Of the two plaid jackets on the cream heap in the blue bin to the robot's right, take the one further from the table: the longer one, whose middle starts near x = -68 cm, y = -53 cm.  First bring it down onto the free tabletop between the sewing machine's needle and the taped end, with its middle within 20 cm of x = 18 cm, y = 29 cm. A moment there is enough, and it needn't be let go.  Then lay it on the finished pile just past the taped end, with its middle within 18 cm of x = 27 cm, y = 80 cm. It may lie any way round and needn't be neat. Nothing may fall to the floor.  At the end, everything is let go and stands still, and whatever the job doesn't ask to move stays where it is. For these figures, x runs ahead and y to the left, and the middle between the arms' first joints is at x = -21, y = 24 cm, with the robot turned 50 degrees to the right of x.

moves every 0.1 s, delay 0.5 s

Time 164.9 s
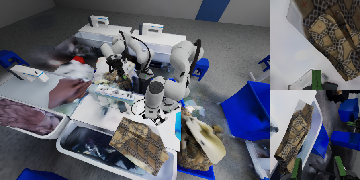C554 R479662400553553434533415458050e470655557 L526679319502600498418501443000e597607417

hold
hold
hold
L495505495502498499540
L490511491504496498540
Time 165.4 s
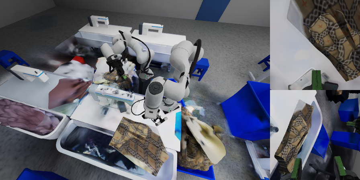C554 R479662400553553434533415458050e470655557 L526679320503600498418501443000e597607417

L481521484509493497540
L471528476513491495540
L459538466518488493532
L451546457522485492521
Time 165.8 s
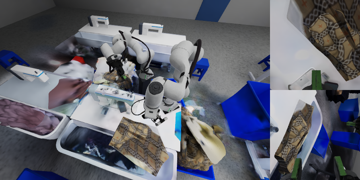C554 R478662400553553434533415458050e470655557 L526679320503600498418501443003e596607415

L447552453526483491511
L445554451528482491500
L447551452529482491500
L448547453529482491500
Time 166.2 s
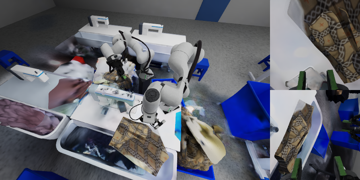C554 R478662400553553434533415458050e470655557 L521687317506600508423509436043e590604402

L452544456527483492500
L454542459524484492500
L456549462517490495500
L456555465510494498500
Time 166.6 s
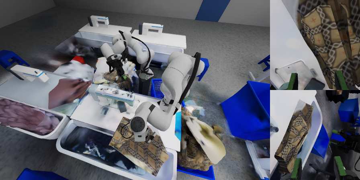C554 R478662400553553434533415458050e470655557 L506706305511593536440535428055e576608366

L462554472506498500500
L469549477503499500500
L477537480
L483527482
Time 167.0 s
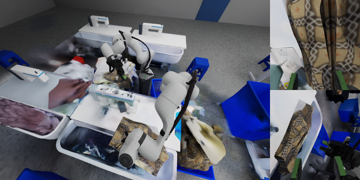C554 R478662400553553434533415458050e470655557 L494722294511582556454554429055e564624340

L489513484
L493503486
L496497488
L497494490
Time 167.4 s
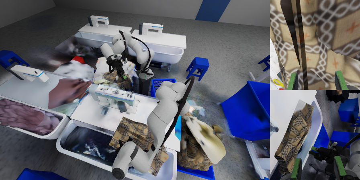C554 R478662400553553434533415458050e470655557 L486739291512579560456558431055e557638329

L498494491
L499495492
L500497494
L501498497
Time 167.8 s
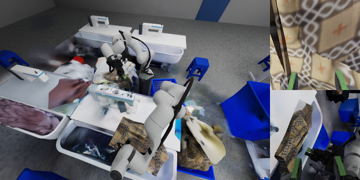C554 R478662400553553434533415458050e470655557 L484742289512579560456558431055e555643327

hold
hold
hold
hold
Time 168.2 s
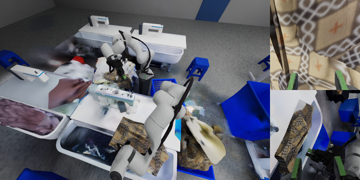C554 R478662400553553434533415458050e470655557 L483741287510580559456557430055e554643327

hold
hold
hold
hold
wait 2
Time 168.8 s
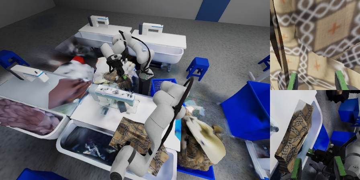C554 R478662400553553434533415458050e470655557 L484741287510580559456557430055e555643326

L499508508
L499517516
L499525523501501500500
L499531527
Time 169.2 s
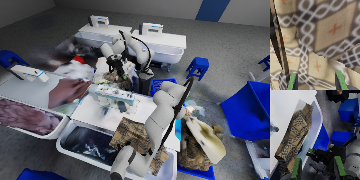C554 R478662400553553434533415458050e470655557 L484741287510580559456557431055e555643326

L499528524
L500524519
L501518515
L501514512
L500509508
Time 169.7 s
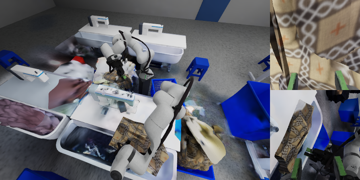C554 R478662400553553434533415458050e470655557 L484747292512579561455559433055e554643327

L500505506
L499502504
L499501503
L499501503
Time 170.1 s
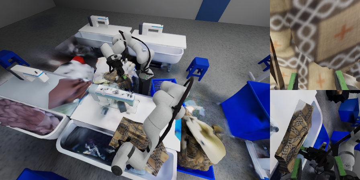C554 R478662400553553434533415458050e470655557 L484752296512578561455559433055e554643327

L499501503
L500500504
L501498504
L502497502
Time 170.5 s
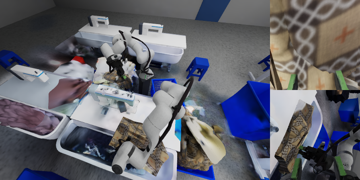C554 R478662400553553434533415458050e470655557 L484753297512578561455559433055e554643327

L502497500
hold
hold
hold
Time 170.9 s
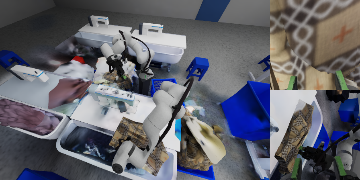C554 R478662400553553434533415458050e470655557 L483754297511579560455558432055e554642327

L499502500
L499502500
L499502500
L499502500
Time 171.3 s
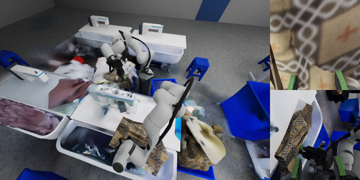C554 R478662400553553434533415458050e470655557 L484753298511580559455557431055e554641328

L499501500
L499501500
L499501499
L498506501
L498510503
L498512505
L499513506
L499509504501500500460
L500506503501500500460
L500504503501500500460
L500504504501500500460
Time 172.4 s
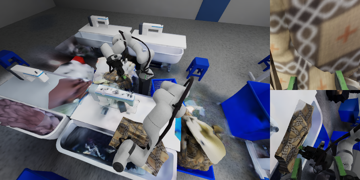C554 R478662400553553434533415458050e470655557 L484755298511580559455557431055e554641328

L500504504501500500470
L501505504501500500480
L501505504501500500481
L500504503501500500481
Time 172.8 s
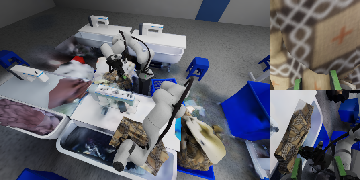C554 R478662400553553434533415458050e470655557 L484756298510580559455557431030e554641328

L500504503
L500504503
L500503502
L500503502
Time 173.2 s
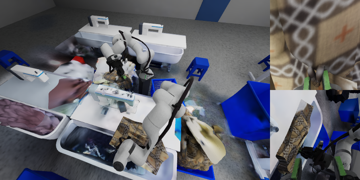C554 R478662399553553434533415458050e470655557 L484756299510580559455557431019e554641328

L500503502
L500503502
L500503502
L500503502
L500503502
L500503502
L500503502
L500503502
L500503502
L500503502
L500503502
L500503502
L500503502
L500503502
L501499502496498500490
L502494503492496501490
L505491505488494502490
L508489506486493502490
L513488510483493502490
L517488513482493502490
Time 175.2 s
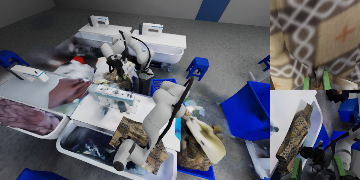C554 R478662399553553434533415458050e470655557 L484756299510580559455557431019e554640329

L523487516480493501490
L528487519480493501490
L535488522480493500490
L540489524480492499490
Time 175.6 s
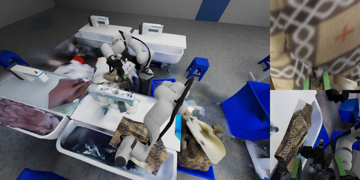C554 R478662399553553434533415458050e470655557 L484755300505586550455547424019e557633334

L544490525480492499490
L547490526480493499490
L550492525483493498490
L552493525485494498490
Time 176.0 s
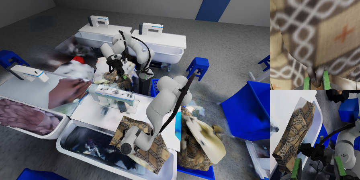C554 R478662399553553434533415458050e470655557 L487755303498594534457530415019e561622344

L552496524488494497490
L551498524490494497490
L551500526492495496490
L551501528494495496490
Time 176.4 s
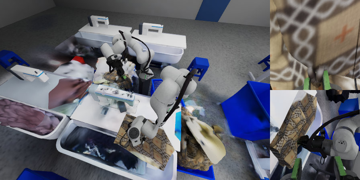C554 R478662399553553434533415458050e470655557 L498754310495599515463512408019e568611357

L544504526495495496490
L537506522496496496490
L530509519498496496490
L525513517499497495490
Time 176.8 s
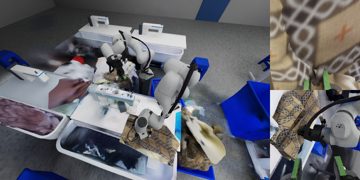C554 R478662399553553434533415458050e470655557 L511754315494600506468504405019e573606368

L520513514500497495490
L516513513501498495490
L514513512502498495490
L514513512502499496490
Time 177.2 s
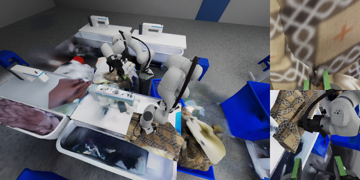C554 R478662399553553434533415458050e470655557 L519754319494600501471500404019e577604373

L513513512503499496490
L513513512503499496490
L513513511503499496490
L512513511503499496490
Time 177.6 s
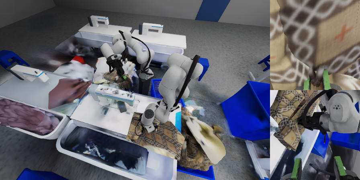C554 R478662399553553434533415458050e470655557 L520754320495600499472498404019e578604375

L512513511503499496490
L512513511503499496490
L512513511503499496490
L512513511503499496490
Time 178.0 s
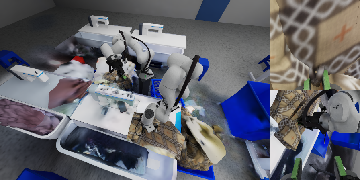C554 R478662399553553434533415458050e470655557 L521754320495600499472497404019e578603376

L511513511503499496490
L511512511503499496490
L511512511503499496490
L511513511503499496490
L511513511503499496490
L510512511503499496490
L510512511503499496490
L510512511503499496490
L510512511503499496490
L510512511503499496490
L510512510503499496490
L510512510503499496490
L509512510503499496490
L509512510503499496490
L509512510503499496490
L509512510503499496490
L509512510503499496490
L505508507500499494490
L501503504497499493490
L499499504496499491490
L497495503495499490490
L495491503494499489490
L494487502494499488490
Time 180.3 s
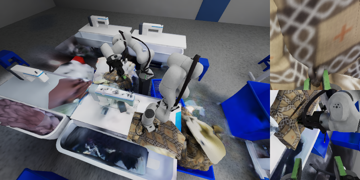C554 R478662399553553434533415458050e470655557 L521754320495600498472497404019e578603376

L492483501494498487490
L490479500494498487490
L488476498493499487490
L487474496493499487490
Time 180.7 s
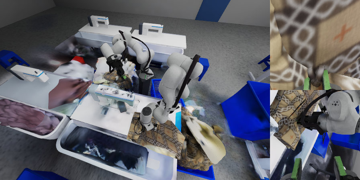C554 R478662399553553434533415458050e470655557 L521754321502600494472494404019e578603376

L490477494494499490490
L492480492494499493490
L493484490495499496490
L494485489495499497490
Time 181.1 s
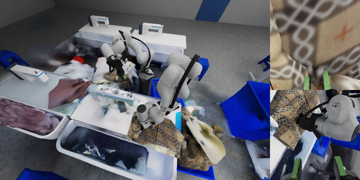C554 R478662399553553434533415458050e470655557 L520753324512599491472495404019e577603377

L494485489495499497490
L494485489495499497490
L494487491496499498490
L496490494497499499490
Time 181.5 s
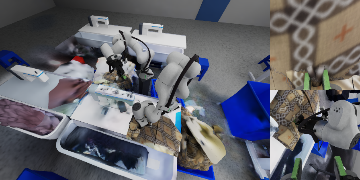C554 R478662399553553434533415458050e470655557 L519751325518598490471496404019e577603378

L499494497
L501497499
L502498500
L502499500
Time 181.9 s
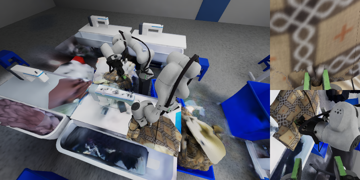C554 R478662399553553434533415458050e470655557 L517748323521597487471494404019e577603378

L502500500
L502500500
L502501501
L502501501
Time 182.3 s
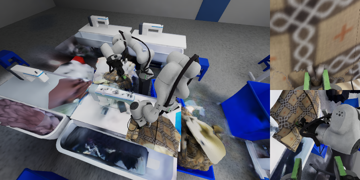C554 R478662399553553434533415458050e470655557 L517747322521597486472493404019e577603378

L502501501
L502501501
hold
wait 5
L499493499501500501490
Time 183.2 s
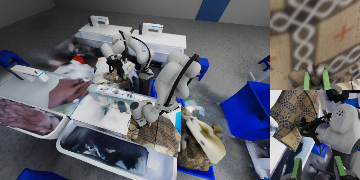C554 R478662399553553434533415458050e470655557 L517747323521597486472492404019e577603379

L500486498502500502490
L500480498504500502490
L502476499505500502490
L506466497506499504490
L509457496508498506490
L513448494508498507490
L515442494508498507490
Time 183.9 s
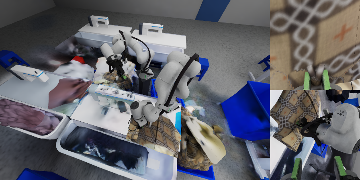C554 R478662399553553434533415458050e470655557 L517745322520597486473492404019e579603381

L519438494507498508490
L522436494507498508490
L527436493506498508490
L532436492505498508490
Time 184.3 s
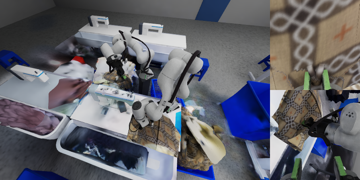C554 R478662399553553434533415458050e470655557 L521733319516598492477496403019e585602390

L537438491505498508490
L541441490504498508490
L548446489504498507490
L553450487504498507490
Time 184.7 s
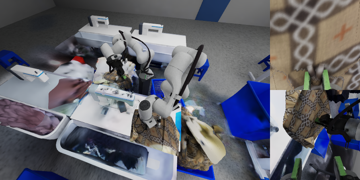C554 R478662399553553434533415458050e470655557 L530715315511599496481498402019e595603402

L558455486503498506490
L561457483503498505490
L566463483502499503490
L570467483502499503490
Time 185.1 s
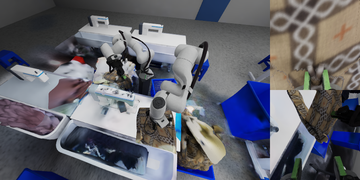C554 R478662399553553434533415458050e470655557 L545699311506600498486499401019e603606412

L572476486502501501490
L574483489502502499490
L574492492502503497490
L573499495501503497490
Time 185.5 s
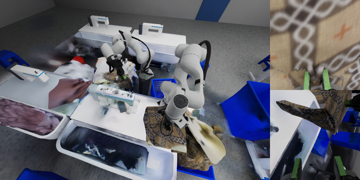C554 R478662399553553434533415458050e470655557 L562688308502600499491499400019e606609419

L573504496501503497490e504501501
L574508497501503497490e504501499
L571512497501504498490
L568515495501504499490
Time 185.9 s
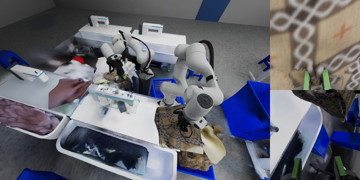C554 R478662399553553434533415458050e470655557 L588684305503600499493499400019e606612424

L565518492500504500490
L564521488500503500490
L563526487501503501490
L563530486502503501490
